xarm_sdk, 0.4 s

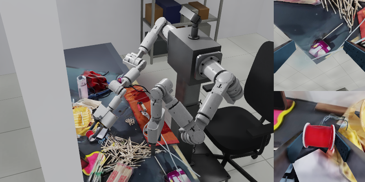R 660 30 36, 73 24 -64, 32 -95 1, 51. L 414 438 230, -3 1 -100, -62 -78 1, 94. Camera 869 1410 1292, -28 -78 -56, -94 34 0
right.set_servo_cartesian([660.0, 30.3, 36.3, 179.5, -49.9, 18.9])
right.set_gripper_position(465)
left.set_servo_cartesian([413.8, 438.0, 229.7, 179.3, 1.5, -38.7])
left.set_gripper_position(850)

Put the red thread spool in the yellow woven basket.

right.set_servo_cartesian([658.2, 31.2, 60.2, 179.6, -49.9, 18.9])
right.set_gripper_position(402)
left.set_servo_cartesian([412.2, 438.0, 228.2, 179.3, 1.5, -38.7])
